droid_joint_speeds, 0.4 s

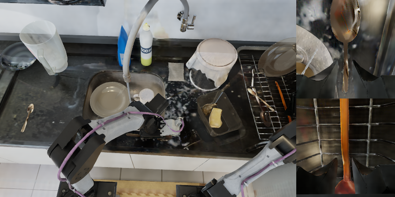R joints -52 142 130 -60 -24 -49, 359 -622 49, 48 3 -88, 2 -100 -3, 25. L joints -42 101 62 -39 13 48, 237 0 25, 0 -31 -95, -100 2 -1, 24. Camera -32 0 849, 48 1 -88, 4 -100 1

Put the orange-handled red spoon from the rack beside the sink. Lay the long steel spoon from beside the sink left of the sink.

[0.00, 0.03, 0.00, 0.00, 0.00, 0.01, 0.71, 0.00, 0.05, -0.01, 0.01, 0.00, 0.00, 0.71]
